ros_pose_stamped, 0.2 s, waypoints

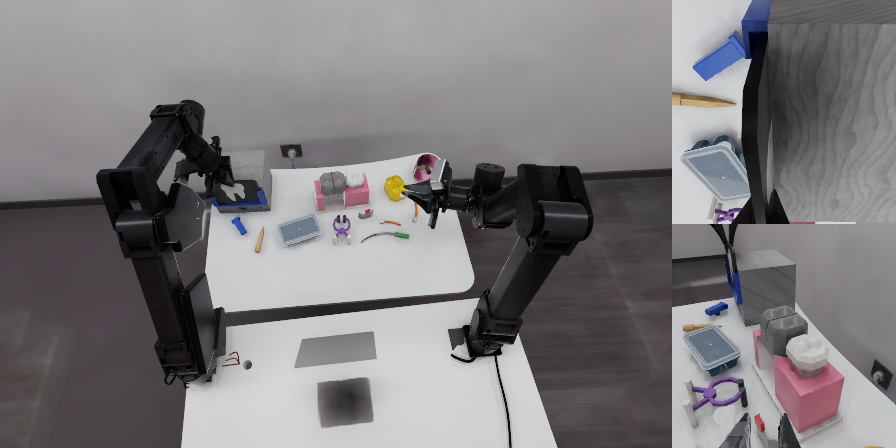R 356 -199 162, 39 91 -16, 92 -40 0, 14. L 429 240 159, -1 -27 -96, 100 -5 0, 4. Camera -115 12 931, 46 -3 -89, -10 -100 -2
right_pose: {position: {x: 0.3561, y: -0.1987, z: 0.1617}, orientation: {x: -0.636, y: -0.418, z: -0.544, w: 0.354}}
right_gripper: {position: 0.0144}
left_pose: {position: {x: 0.4294, y: 0.2401, z: 0.1585}, orientation: {x: 0.720, y: 0.681, z: -0.096, w: 0.094}}
left_gripper: {position: 0.0039}

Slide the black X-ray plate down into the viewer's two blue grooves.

right_pose: {position: {x: 0.3563, y: -0.1988, z: 0.1615}, orientation: {x: -0.636, y: -0.418, z: -0.544, w: 0.354}}
right_gripper: {position: 0.0156}
left_pose: {position: {x: 0.4297, y: 0.2401, z: 0.1580}, orientation: {x: 0.719, y: 0.681, z: -0.098, w: 0.092}}
left_gripper: {position: 0.0174}
